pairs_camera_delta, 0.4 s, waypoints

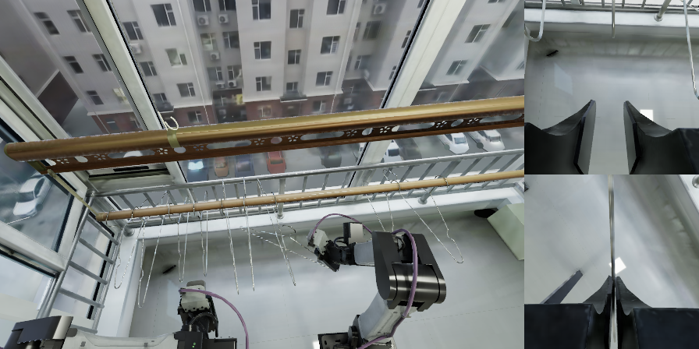R 212 314 907, -56 23 79, 46 -71 53, 3. L -165 370 713, -8 -36 93, 99 -12 4, 29. Camera 859, -3 -63 -78

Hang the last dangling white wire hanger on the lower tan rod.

R: position x=-6 y=+6 z=-11 rotation rx=-0.7 ry=-2.3 rz=+0.3 grip=-3 | L: position x=+0 y=+0 z=+0 rotation rx=+0.1 ry=-0.1 rz=+0.1 grip=+1
